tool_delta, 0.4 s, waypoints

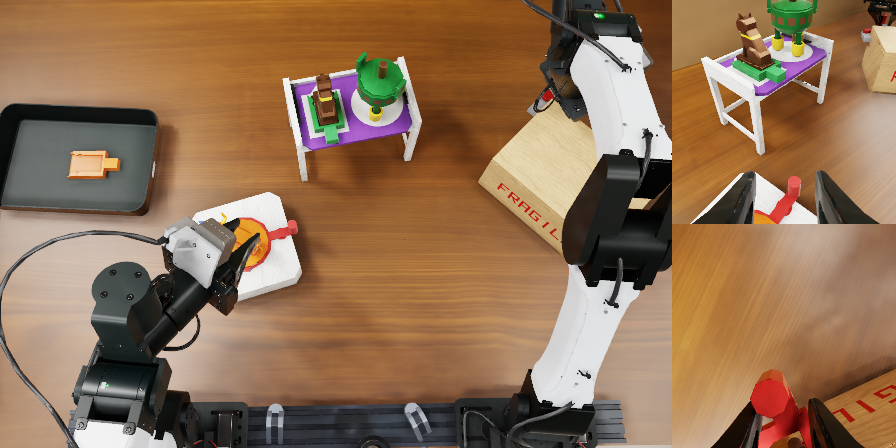R 385 794 460, 45 88 16, 37 -2 -93, 25. L -121 703 209, 57 30 77, 80 1 -60, 31. Camera 903, 0 95 30, 100 0 0

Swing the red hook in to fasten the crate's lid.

R506501467502502503499 L500501500500500500499
